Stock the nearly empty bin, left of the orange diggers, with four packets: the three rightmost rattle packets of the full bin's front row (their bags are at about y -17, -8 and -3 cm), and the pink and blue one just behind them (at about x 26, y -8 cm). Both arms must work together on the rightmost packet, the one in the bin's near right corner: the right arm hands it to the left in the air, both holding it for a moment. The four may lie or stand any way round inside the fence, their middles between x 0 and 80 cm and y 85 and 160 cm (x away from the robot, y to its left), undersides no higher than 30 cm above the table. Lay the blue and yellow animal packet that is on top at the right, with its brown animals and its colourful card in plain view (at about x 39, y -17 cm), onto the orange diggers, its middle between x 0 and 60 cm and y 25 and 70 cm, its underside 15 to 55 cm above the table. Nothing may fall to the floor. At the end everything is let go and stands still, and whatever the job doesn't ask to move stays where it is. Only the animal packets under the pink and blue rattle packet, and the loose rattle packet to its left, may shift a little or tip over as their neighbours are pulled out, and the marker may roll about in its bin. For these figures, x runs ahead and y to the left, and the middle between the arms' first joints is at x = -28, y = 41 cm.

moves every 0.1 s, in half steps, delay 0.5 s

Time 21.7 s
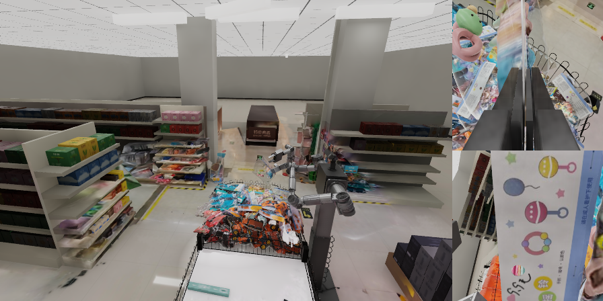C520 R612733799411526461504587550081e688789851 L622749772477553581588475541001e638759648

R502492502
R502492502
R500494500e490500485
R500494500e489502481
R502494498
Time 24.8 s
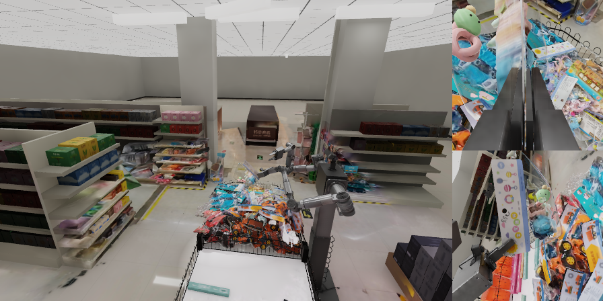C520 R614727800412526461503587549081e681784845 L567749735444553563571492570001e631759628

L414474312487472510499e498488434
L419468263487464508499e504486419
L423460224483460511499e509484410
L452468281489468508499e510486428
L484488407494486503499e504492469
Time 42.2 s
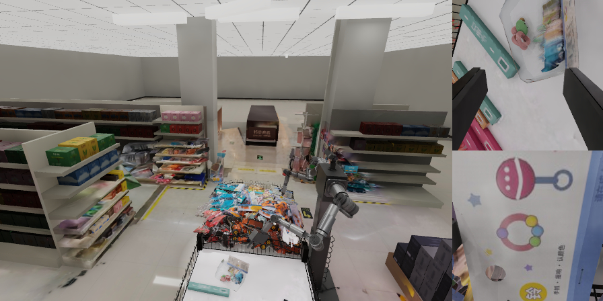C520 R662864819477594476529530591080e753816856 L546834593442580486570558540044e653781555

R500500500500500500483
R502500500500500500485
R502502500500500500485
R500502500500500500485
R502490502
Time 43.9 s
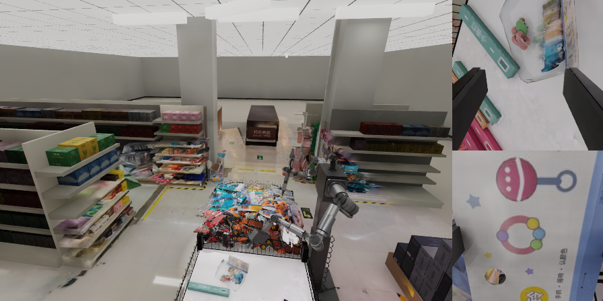C520 R663854819478594475529531591071e750814858 L546834593442580486570558540044e653781555

R499474506
R499472508
R501472508
R501472508
R501472508
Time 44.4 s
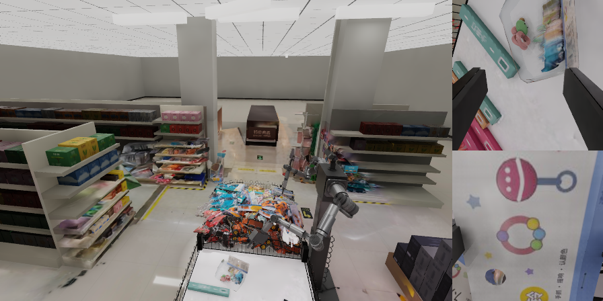C520 R664846821478594475529531591071e747812861 L546834593442580486570558540044e653781555

R499472508
R501472508
R501472508
R499474508
R499472508
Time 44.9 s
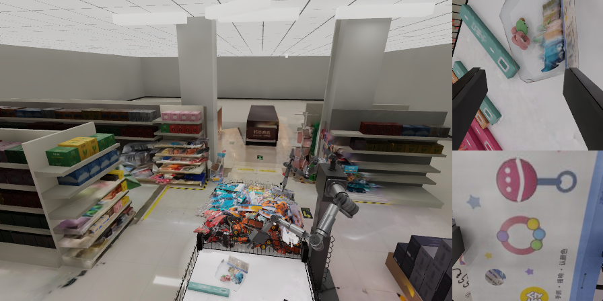C520 R665840822478594475528531591071e744811862 L546834593442580486570558540044e653781555

R501472508
R501472508
R501472508e482496501
R501472508e482496499
R499472506
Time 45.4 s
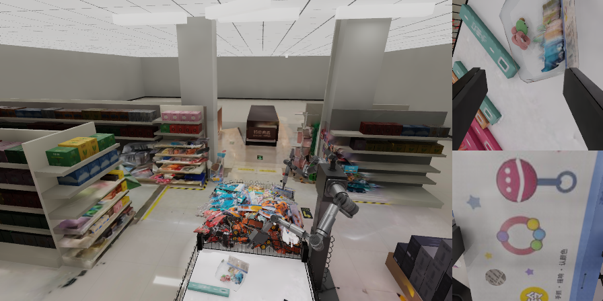C520 R665833824478594475528531591071e741808864 L546834593442580486570558540044e653781555

R499472506
R501472508
R501472508
R501472508
R501472508
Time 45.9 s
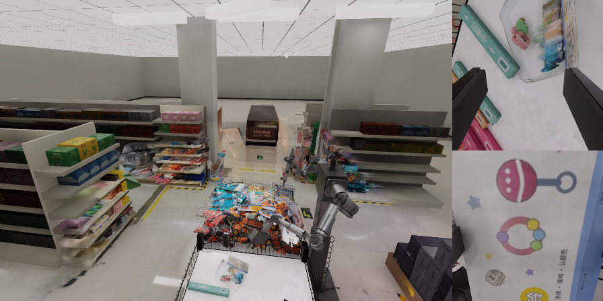C520 R666825826478594475528530591071e737806866 L546834593442580486570558540044e653781555

R499472508e491476520
R499472508e493474523
R501484508
R498496502
hold
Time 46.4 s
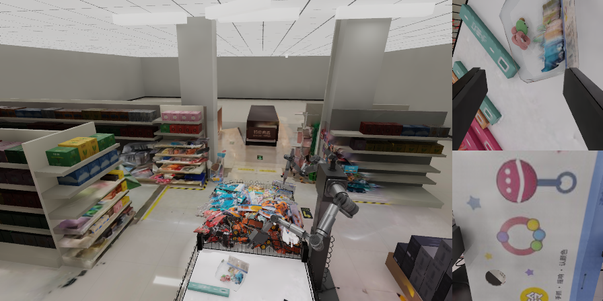C520 R667819828478594475528531591071e733804867 L546834593442580486570558540044e653781555

hold
R483494494499500506490e491504493
R432476480495502521490e466514477
R373448460489504538490e432526451
R326412443483506553490e404530425
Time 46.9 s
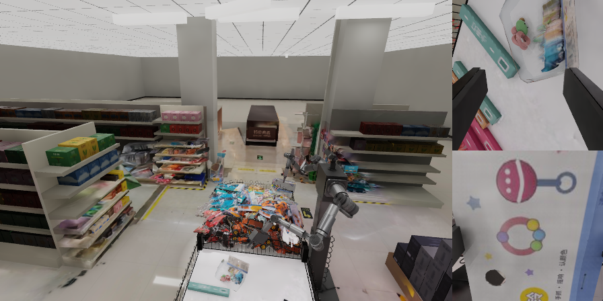C520 R667815829478594475528531591071e730802868 L546834593442580486570558540044e653781555

R298374432481510563490e385528402
R296340433480512570490e374520383
R309316439480512570490e373506365
R335308447479514564490e378490356
R360308454480516557490e390474354
R395332461485516547490e409466364
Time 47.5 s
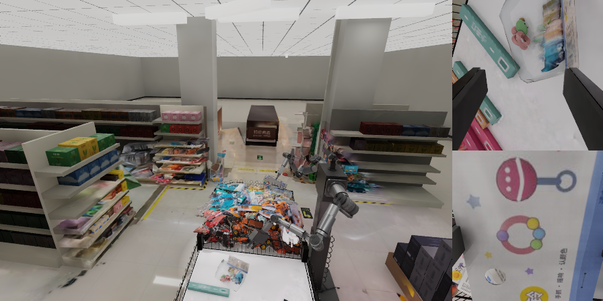C520 R631798820442576471519548586070e714805854 L546834593442580486570558540044e653781555

R425362469487512536490e432464383
R450398475492508525490e454468408
R473440482494506515490e474480443
R492476487497502507490e491492477
R499496496
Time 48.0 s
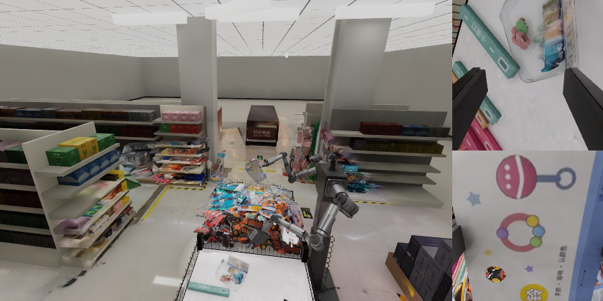C520 R588750811407528477500565576070e687804823 L546834593442580486570558540044e653781555

hold
hold
hold
L464442546520494511500e483492519
L400302644566482535500e449472554
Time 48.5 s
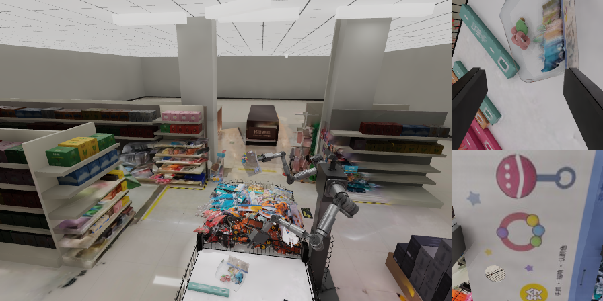C520 R581736808403515480496568573070e678799807 L546834593442580486570558540044e652780556

L422336616552488527500e458476545
L426282630561492530500e453464553
L434270631569490530500e453460553
L468360573535498519500e474474530
L496472515507500503500
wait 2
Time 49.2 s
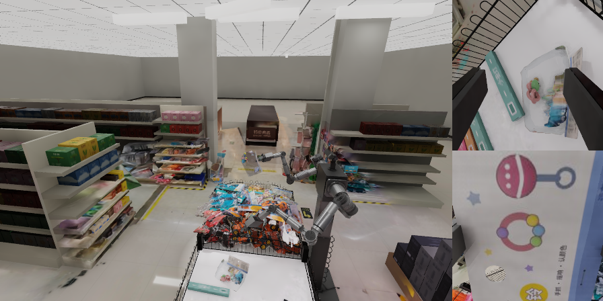C520 R581736808403515480495568573070e678799807 L530800617428568510554546571044e646776563

hold
L500502528504504499500e496500511
L505504604514514498500e484506541
L519502699526524496500e473512579
L543490783538534495500e466512616
L578472840545542491500e466510642
L559478714527526494500e481504594
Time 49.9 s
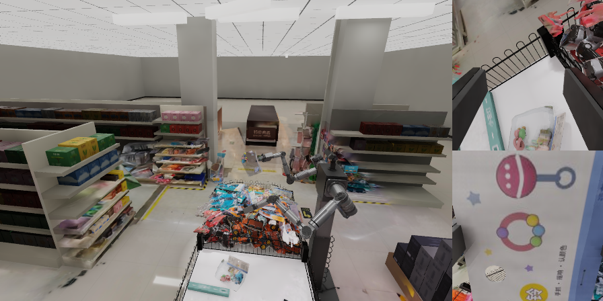C520 R581736808403515480495568573070e678799807 L525780629422559521549538578044e640773573

L582460718527528494500e488498599
L641430813543542490500e489490645
L606450711525530494500e495492602
L618440689523528493500e502486599
L673412744534536487500e511478630
